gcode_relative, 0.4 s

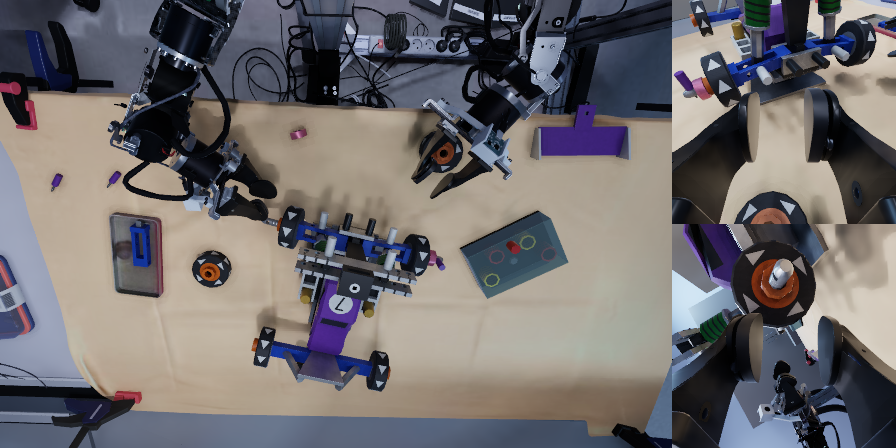R 297 -114 89, 60 70 -39, -52 -2 -85, 38. L 250 140 132, 79 -61 -4, -61 -79 -1, 29. Camera 120 12 679, 34 -2 -94, -2 100 -2

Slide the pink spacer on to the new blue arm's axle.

T1 G91 G1 X-41.1 Y13.4 Z-10.4 A-28.4 B-5.4 C16.9 S46.0
T2 G91 G1 X0.0 Y0.0 Z0.0 A0.0 B0.0 C0.0 S29.3
